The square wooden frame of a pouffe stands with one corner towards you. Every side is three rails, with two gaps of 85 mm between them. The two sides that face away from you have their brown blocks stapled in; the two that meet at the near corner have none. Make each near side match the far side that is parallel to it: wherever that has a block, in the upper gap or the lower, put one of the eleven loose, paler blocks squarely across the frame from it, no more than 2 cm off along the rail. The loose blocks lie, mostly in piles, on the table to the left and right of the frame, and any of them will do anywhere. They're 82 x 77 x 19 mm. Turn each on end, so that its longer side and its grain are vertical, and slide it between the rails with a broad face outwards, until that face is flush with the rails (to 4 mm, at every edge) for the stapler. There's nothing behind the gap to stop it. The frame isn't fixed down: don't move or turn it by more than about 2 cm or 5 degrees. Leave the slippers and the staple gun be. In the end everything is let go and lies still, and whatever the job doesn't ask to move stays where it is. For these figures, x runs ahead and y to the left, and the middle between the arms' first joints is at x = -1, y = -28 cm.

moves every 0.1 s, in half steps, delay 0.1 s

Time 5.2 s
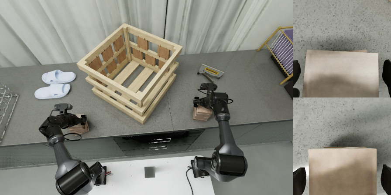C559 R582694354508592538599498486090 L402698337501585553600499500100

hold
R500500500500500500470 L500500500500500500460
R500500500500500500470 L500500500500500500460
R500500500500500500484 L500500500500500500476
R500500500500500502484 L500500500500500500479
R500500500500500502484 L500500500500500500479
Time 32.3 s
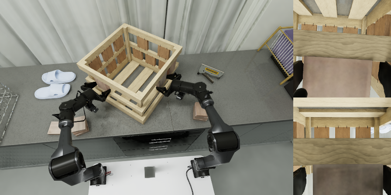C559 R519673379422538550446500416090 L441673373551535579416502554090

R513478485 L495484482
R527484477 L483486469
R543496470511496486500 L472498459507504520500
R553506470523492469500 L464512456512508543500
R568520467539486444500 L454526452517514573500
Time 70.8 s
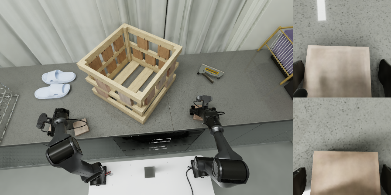C559 R582713356511580559599497486090 L361717331439580502504500600090

R504500496 L498502494
R504500496 L498502494
R504498496 L498502494
R504500496 L498502494
R504498496 L498502494
R502498498
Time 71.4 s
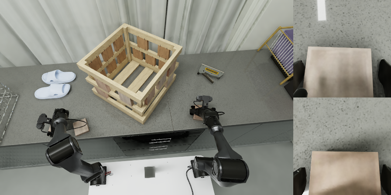C559 R582714356511580559599498485090 L360718330440580502503500600090

R502496500
R502496500
hold
hold
hold
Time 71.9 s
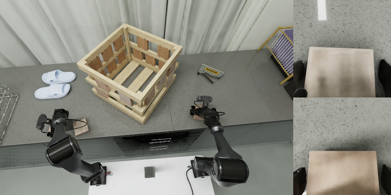C559 R583714356511580559599498484090 L360718330440580502502499600090

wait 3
R498500500500500500470 L502498500502500500471
R498500500500500500470 L502498500502500500471
R498500500500500500484 L500498500502500500484
R498500500500500500484 L500498502502500500484
R498500500500498500484 L500498502502500500484
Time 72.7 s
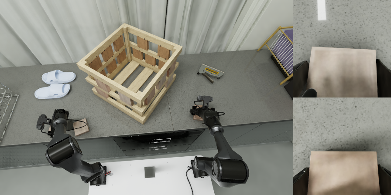C559 R583714356511580559599498484077 L360718330440580502503499600077

R498488500502502502490 L502486502506496500490
R498478500502506506490 L502472502510494498490
R488470503505520526490 L518454507529484489490
R478464507508534542490 L534438512545478482490
R459462514509548564490 L565434521557476471490
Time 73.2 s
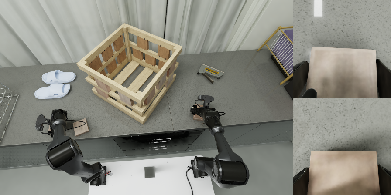C559 R581711356509579560597508476077 L363712330443582509494485599077

R445462518508554578490 L589436530566476463490
R431464521502554586490 L608444541566482455490
R421466522498552590490 L620452544566484451490
R415470524490548592490 L628464546563490445490
R411478524484546591490 L632468550561492443490
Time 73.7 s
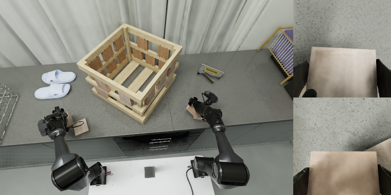C559 R571704359492578562568550446077 L381701334461586535471453583077

R407480526478542591490 L636470556557494439490
R405480526474540593490 L639470560553496436490
R403480524470538593490 L641472564549498432490
R401480522466538593490 L641472564545498426490
R401480522460534592490 L639472566540498422490
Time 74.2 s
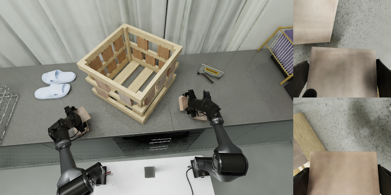C559 R554701364466574558509564424077 L409697340494580560446447565077

R399478521456532594490 L637472566534498419490
R399478519452530594490 L635478564526496415490
R399474515450528592490 L633482564518496411490
R407474512454522584490 L615492561508492412490
R416470508458516576490 L600500557500490418490
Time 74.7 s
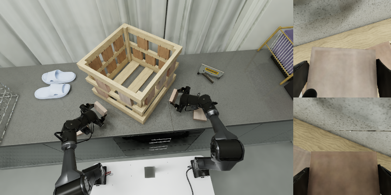C559 R539700370443564552457531415077 L437695348531563571425471559077

R432470501469508561490 L568504547495488436490
R442468497478502549490 L544506538492488452490
R454468492486496535490 L527500529496492466490
R462468488493492528490 L517496523497494474490
R465466484497490522490 L515492517499496478490
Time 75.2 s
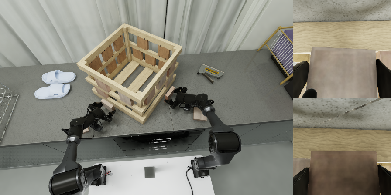C559 R533701374435557550442505419077 L446699354543555571417494556077

R465466484497488520490 L515490517499496480490
R467468484497488520490 L515488515499496480490
R467468484497488520490 L515488515501496480490
R471474483497490518490 L513486515501496484490
R477482485497492512490 L512486511503498486490
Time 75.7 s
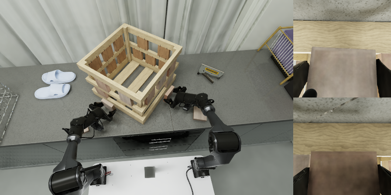C559 R531698373432554549443501418077 L447699355545554571416497555077

R486488489500494508490 L508488506502498490490
R492492494500496504490 L504490504
R496496496 L502494502
hold
hold
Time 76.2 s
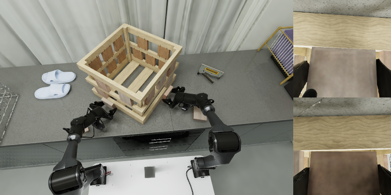C559 R529697372428552546445498417077 L448698356546552572416501554077

hold
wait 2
R492500506 L504500508
R486502509502500498490 L507500514500500502490
R479502517 L511500523
R479504523502502496490 L511500527
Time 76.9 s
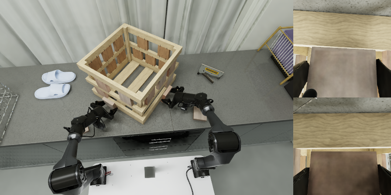C559 R526696372427551546447499415077 L449698357548552571417501555077

R487506521 L507500520
R489506520 L505500516498496502490
R489506518 L505500516
R495506516 L503500514
R497506514 L500502510
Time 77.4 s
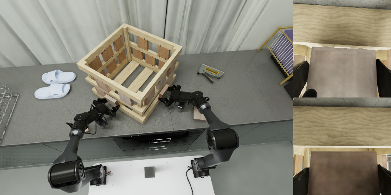C559 R522696374427551546447501415077 L451698361547552571416501555077

R499508512 L498504506
R501512512 L498508504
R503518512 L496512504
R506516510 L496512502
R506518506 L496514500
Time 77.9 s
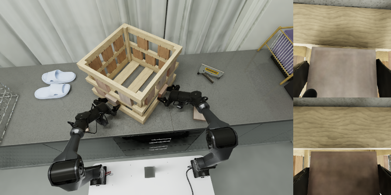C559 R522697375427551546447500415077 L452698362547552571416500555077

R506520504 L496518500
R506518502 L496518500
R506516502 L496514498
R506514502 L498510498
R506514502 L498506496
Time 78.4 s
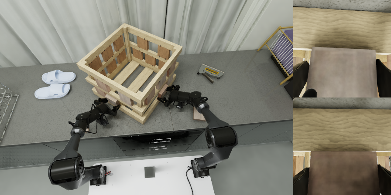C559 R522698376427551546446501416077 L452700362547552572416501554077

R506514502 L498506496
R504510502 L498506496
R502506500 L498506496
R502506500 L498506496
R502504500 L498504496
